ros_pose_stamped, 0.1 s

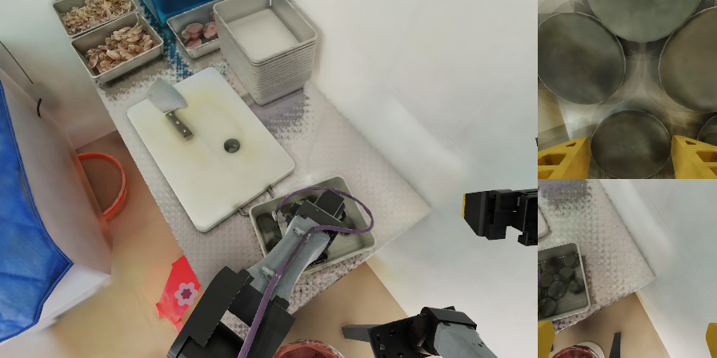R 176 -279 357, 63 -14 -76, -15 -99 5, 93. L 215 -5 18, -4 9 -100, 11 -99 -9, 47. Camera 93 85 750, 43 -10 -90, -22 -97 0
right_pose: {position: {x: 0.1760, y: -0.2794, z: 0.3575}, orientation: {x: 0.936, y: -0.063, z: 0.342, w: 0.052}}
right_gripper: {position: 0.0930}
left_pose: {position: {x: 0.2147, y: -0.0045, z: 0.0181}, orientation: {x: -0.997, y: -0.055, z: 0.015, w: 0.046}}
left_gripper: {position: 0.0472}

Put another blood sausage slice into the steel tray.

right_pose: {position: {x: 0.1758, y: -0.2795, z: 0.3572}, orientation: {x: 0.937, y: -0.064, z: 0.341, w: 0.052}}
left_gripper: {position: 0.0613}
